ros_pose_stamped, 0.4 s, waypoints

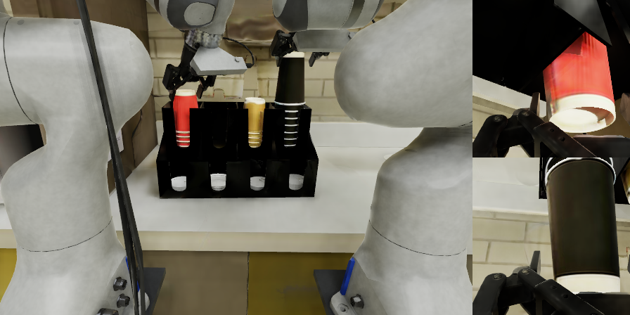R 484 -146 328, 73 10 -68, -13 99 0, 88. L 482 154 236, 42 35 -84, -63 78 1, 82. Camera -314 3 354, 94 1 -35, 1 -100 1
right_pose: {position: {x: 0.4837, y: -0.1463, z: 0.3275}, orientation: {x: -0.061, y: 0.914, z: 0.027, w: 0.401}}
right_gripper: {position: 0.0876}
left_pose: {position: {x: 0.4824, y: 0.1539, z: 0.2364}, orientation: {x: -0.316, y: 0.905, z: 0.100, w: 0.266}}
left_gripper: {position: 0.0824}

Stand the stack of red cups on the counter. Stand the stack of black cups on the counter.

right_pose: {position: {x: 0.4976, y: -0.1434, z: 0.3242}, orientation: {x: -0.062, y: 0.915, z: 0.024, w: 0.399}}
right_gripper: {position: 0.0476}
left_pose: {position: {x: 0.4852, y: 0.1527, z: 0.2348}, orientation: {x: -0.311, y: 0.904, z: 0.095, w: 0.276}}
left_gripper: {position: 0.0389}
